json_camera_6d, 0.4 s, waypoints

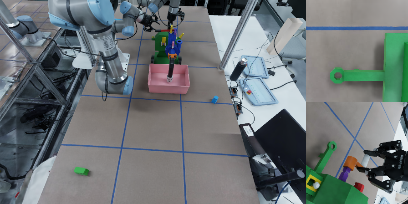R 27 -584 1218, 67 3 75, 54 -71 -46, 46. L 137 -623 1399, -13 57 81, -7 81 -58, 52. Camera 1012, 0 -57 -82
{"right": {"position": [0.027, -0.584, 1.218], "rotation": [-0.519, -0.703, 0.486, 0.537, -0.711, -0.455], "gripper": 0.046}, "left": {"position": [0.137, -0.623, 1.399], "rotation": [0.990, 0.128, 0.066, -0.065, 0.809, -0.584], "gripper": 0.052}}

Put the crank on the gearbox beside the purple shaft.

{"right": {"position": [0.027, -0.584, 1.217], "rotation": [-0.517, -0.704, 0.486, 0.537, -0.710, -0.456], "gripper": 0.045}, "left": {"position": [0.135, -0.618, 1.396], "rotation": [0.989, 0.130, 0.067, -0.066, 0.809, -0.584], "gripper": 0.012}}
